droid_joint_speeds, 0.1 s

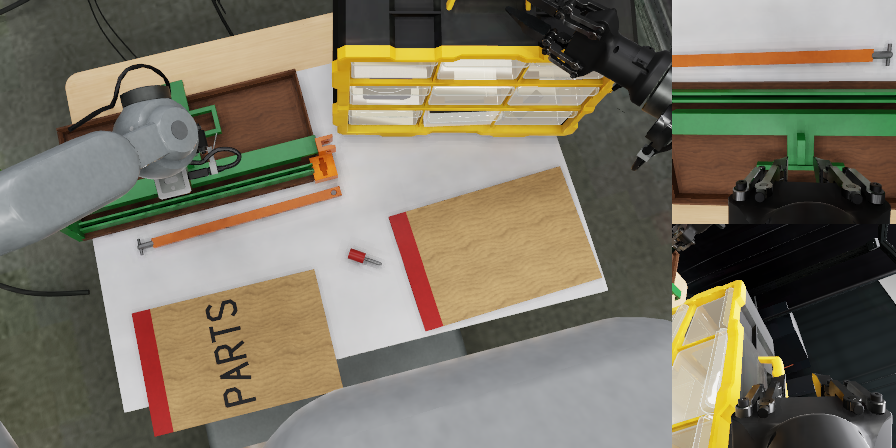R joints 56 16 -148 91 -9 30 56, 504 -330 369, 77 64 -8, 25 -18 95, 33. L joints -15 -61 89 -80 43 -16 44, 521 139 92, 23 0 -97, -1 100 0, 30. Camera 120 1 1197, 20 -5 -98, -25 -97 0

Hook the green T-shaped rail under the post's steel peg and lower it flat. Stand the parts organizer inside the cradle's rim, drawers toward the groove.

[0.27, 0.05, -0.19, 0.10, 0.14, -0.07, -0.18, 0.62, 0.09, -0.05, 0.03, 0.15, 0.03, 0.00, -0.07, 0.69]
